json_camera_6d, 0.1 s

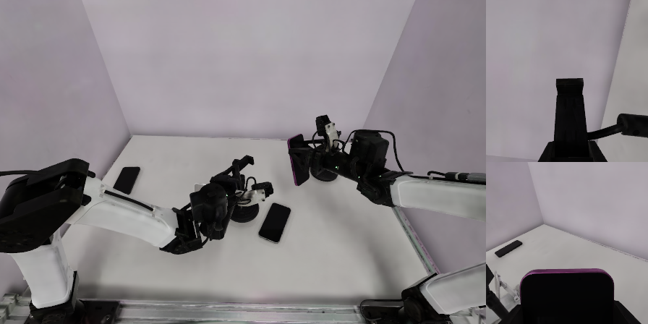R 165 -40 676, -70 -36 62, 72 -34 61, 71. L -20 27 636, 25 -63 73, 14 77 62, 26. Camera 672, 2 -75 -66
{"right": {"position": [0.165, -0.040, 0.676], "rotation": [0.009, -0.872, -0.489, 0.717, -0.335, 0.611], "gripper": 0.071}, "left": {"position": [-0.020, 0.027, 0.636], "rotation": [0.959, 0.052, -0.278, 0.138, 0.772, 0.620], "gripper": 0.026}}

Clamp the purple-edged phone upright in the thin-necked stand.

{"right": {"position": [0.165, -0.040, 0.676], "rotation": [0.009, -0.872, -0.489, 0.717, -0.336, 0.611], "gripper": 0.029}, "left": {"position": [-0.017, 0.044, 0.652], "rotation": [0.963, 0.063, -0.260, 0.118, 0.772, 0.624], "gripper": 0.000}}
